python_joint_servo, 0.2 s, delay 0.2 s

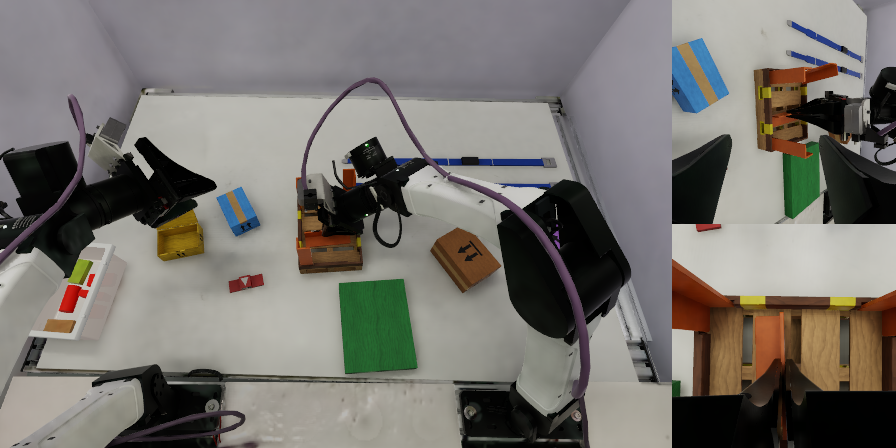R joints 34 118 80 -22 -42 -51, 325 33 54, -9 76 -65, 99 12 1, 3. L joints 10 66 49 -22 39 -31, 317 245 208, 72 -51 -48, 3 -67 75, 71. Camera 9 3 706, 45 1 -89, 2 -100 -1
right.servo_j([0.602, 2.062, 1.396, -0.390, -0.724, -0.898])
right.gripper.move(0.003)
left.servo_j([0.168, 1.150, 0.852, -0.391, 0.674, -0.543])
left.gripper.move(0.071)

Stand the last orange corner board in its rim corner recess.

right.servo_j([0.619, 1.833, 1.296, -0.238, -0.534, -0.777])
right.gripper.move(0.000)
left.servo_j([-0.103, 1.650, 1.415, -0.899, 0.789, -0.972])
left.gripper.move(0.050)
